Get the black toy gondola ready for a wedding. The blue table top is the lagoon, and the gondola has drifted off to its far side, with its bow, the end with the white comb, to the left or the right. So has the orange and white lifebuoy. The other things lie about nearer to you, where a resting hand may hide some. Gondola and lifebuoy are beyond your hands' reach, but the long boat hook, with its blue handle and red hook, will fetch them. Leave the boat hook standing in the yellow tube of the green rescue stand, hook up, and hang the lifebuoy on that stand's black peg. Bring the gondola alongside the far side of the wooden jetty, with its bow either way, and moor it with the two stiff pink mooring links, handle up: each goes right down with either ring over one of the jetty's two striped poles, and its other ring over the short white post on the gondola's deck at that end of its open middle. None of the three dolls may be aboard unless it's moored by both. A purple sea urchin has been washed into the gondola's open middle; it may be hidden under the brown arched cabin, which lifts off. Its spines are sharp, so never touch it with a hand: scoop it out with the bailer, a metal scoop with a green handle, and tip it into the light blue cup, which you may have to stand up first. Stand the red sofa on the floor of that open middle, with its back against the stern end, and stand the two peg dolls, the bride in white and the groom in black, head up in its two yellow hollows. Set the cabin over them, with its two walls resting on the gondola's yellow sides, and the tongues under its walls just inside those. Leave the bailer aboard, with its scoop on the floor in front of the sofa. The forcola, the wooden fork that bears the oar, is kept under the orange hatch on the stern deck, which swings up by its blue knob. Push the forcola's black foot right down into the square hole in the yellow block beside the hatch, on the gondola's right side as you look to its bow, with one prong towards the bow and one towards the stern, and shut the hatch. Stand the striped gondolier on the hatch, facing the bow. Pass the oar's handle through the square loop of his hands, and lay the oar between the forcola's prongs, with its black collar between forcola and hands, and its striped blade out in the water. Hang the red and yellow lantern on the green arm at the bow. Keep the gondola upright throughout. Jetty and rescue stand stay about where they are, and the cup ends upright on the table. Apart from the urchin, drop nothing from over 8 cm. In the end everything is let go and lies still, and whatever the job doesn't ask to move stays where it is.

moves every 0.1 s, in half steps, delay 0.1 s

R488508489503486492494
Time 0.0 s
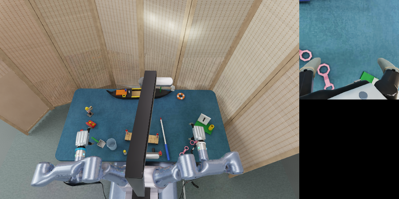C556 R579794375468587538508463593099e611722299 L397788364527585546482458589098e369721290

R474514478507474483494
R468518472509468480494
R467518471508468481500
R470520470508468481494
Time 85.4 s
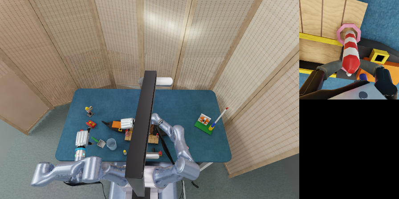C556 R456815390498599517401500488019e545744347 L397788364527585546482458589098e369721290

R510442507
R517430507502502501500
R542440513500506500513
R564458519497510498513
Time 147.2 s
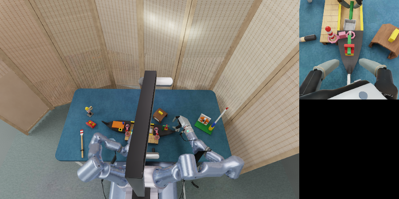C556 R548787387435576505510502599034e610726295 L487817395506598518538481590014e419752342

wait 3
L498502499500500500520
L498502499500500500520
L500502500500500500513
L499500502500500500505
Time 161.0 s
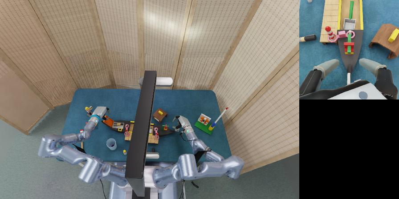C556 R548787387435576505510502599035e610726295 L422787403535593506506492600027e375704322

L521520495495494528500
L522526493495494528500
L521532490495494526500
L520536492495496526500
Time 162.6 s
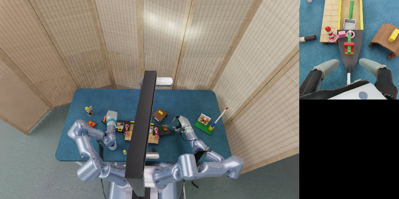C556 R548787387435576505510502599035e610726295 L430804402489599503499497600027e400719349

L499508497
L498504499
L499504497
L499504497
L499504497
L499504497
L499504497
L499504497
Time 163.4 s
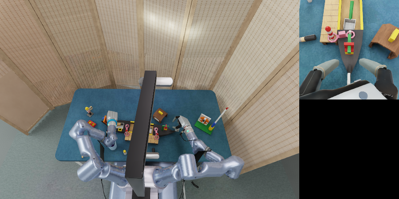C556 R548787387435576505510502599035e610726295 L430805402488599503499497600027e401721349

hold
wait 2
L524516500
L550530497
L557528495
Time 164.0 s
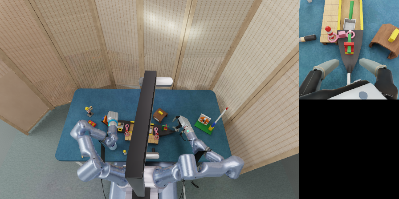C556 R548787387435576505510502599035e610726295 L432807402487599503498497600027e403723350

L528542497
L506558502
L502544497
L504530498
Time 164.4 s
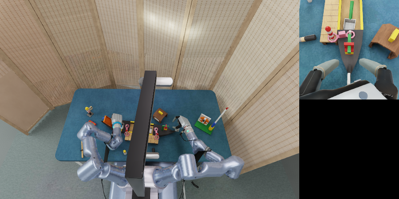C556 R548787387435576505510502599035e610726295 L438816401487599502498498600027e409731351

L501526503
L498522499
L501508498
L501506496
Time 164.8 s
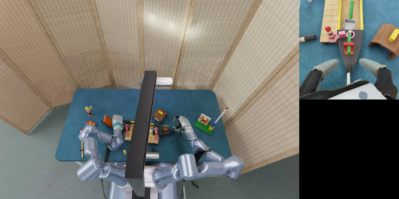C556 R548787387435576505510502599035e610726295 L438820402487599503499497600026e410734350

L501504496
L501504496
L501504496498500499475
L501504496498500499475
L499504497498500499487
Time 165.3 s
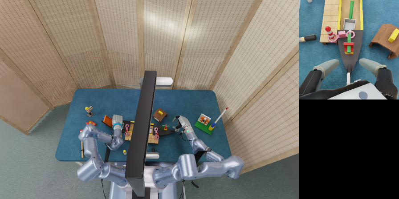C556 R548787387435576505510502599035e610726295 L438820402487599503499497600017e410734350

L499504497498500499487
L499504497498500499487
L499490497
L501476496
L500452500
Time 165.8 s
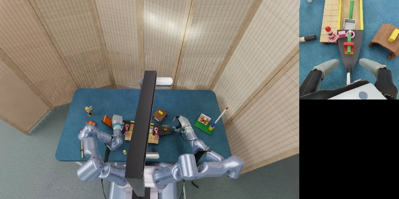C556 R548787387435576505510502599035e610726295 L438819401488599502499498600017e409733350

L501436506
L498456506
L499482504
hold
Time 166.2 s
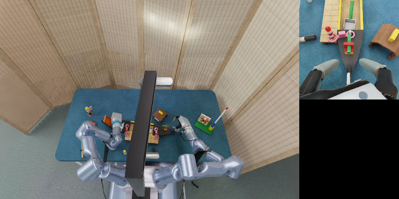C556 R548787387435576505510502599035e610726295 L438811401488599502499497600017e407727351

hold
hold
L500498471499506502490
L501496441499510502490
L498500441499510502490
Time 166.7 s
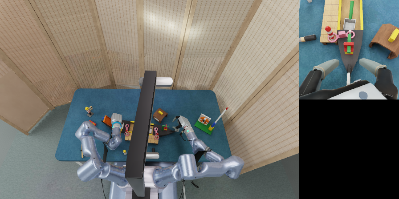C556 R548787387435576505510502599035e610726295 L438810397487599502501498600017e406728350

L492502444500510500490
L486504435500512500490
L486504452499508502490
L471508471499508502490
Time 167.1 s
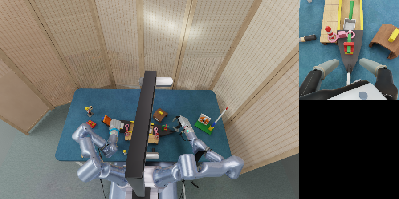C556 R548787387435576505510502599035e610726295 L436811385487599502509499600017e402730348

L456514473500512500490
L433524474499512502490
L431524488501512503490
L442518497501508503490
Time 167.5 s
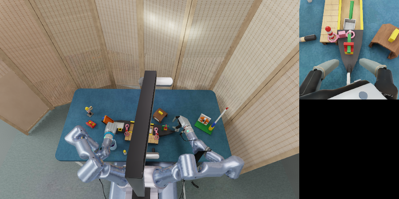C556 R548787387435576505510502599035e610726295 L427814380487599503516499599017e395728343

L443520495501508503490
L445520497499508502490
L440522496498508503490
L467510499
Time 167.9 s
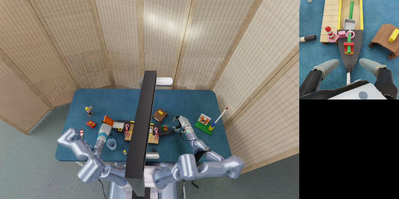C556 R548787387435576505510502599035e610726295 L416819380487599503522500598017e389724339

L478514497
L482520498500504500490
L479524496
L483520496
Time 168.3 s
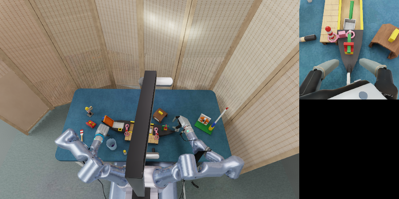C556 R548787387435576505510502599035e610726295 L411822380486599504524500597017e386724337

L489514498
L492510497
L497510498
L498514499
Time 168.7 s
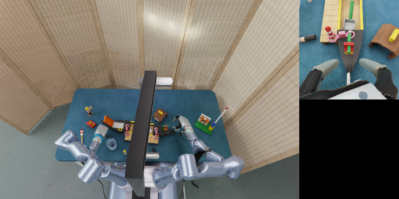C556 R548787387435576505510502599035e610726295 L409824380486599504524500597017e386726336

L501516498
L501516498
L501510498
L501504498
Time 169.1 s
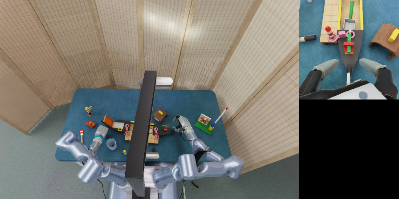C556 R548787387435576505510502599035e610726295 L409827380486599504525500597017e386727336

hold
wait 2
L500502500500502500527
L500502500500502500527
L498502499500500500518
